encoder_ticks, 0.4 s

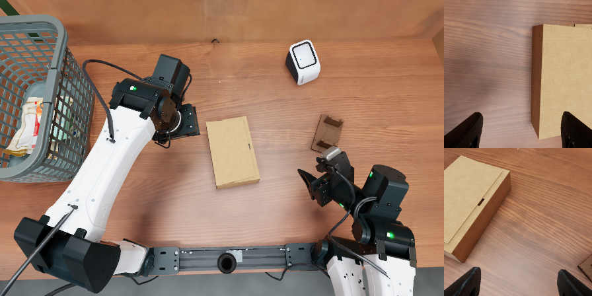R joints -14 34 27 -40 -35 -30, 219 -202 159, 71 43 -57, 52 -86 0, 54. L joints -19 94 88 -71 3 -31, 317 119 195, 19 -14 -97, 14 -98 17, 54. Camera 60 30 793, 33 -1 -95, -3 -100 0
1891,2433,2355,1596,1647,1702,54,1833,3117,3045,1239,2087,1698,54

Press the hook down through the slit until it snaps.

1891,2433,2355,1596,1647,1702,55,1834,3104,3044,1237,2090,1701,55
